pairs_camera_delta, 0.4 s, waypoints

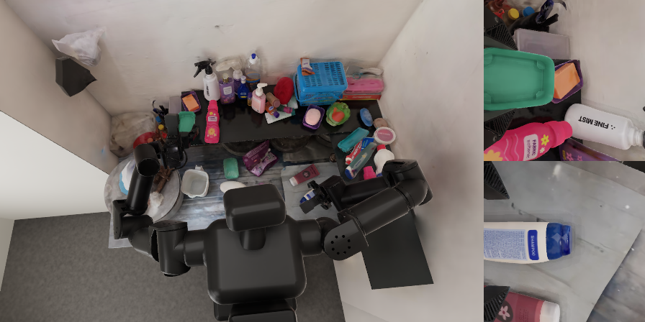R 376 175 1337, 6 16 99, -53 -83 16, 99. L -246 -152 1165, 2 -51 86, 100 0 -2, 72. Camera 1391, -2 -34 -94

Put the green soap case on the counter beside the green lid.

R: position x=+0 y=+0 z=+0 rotation rx=+0.0 ry=+0.0 rz=+0.1 grip=-1 | L: position x=+41 y=+141 z=-10 rotation rx=+2.2 ry=-7.4 rz=-8.9 grip=-41
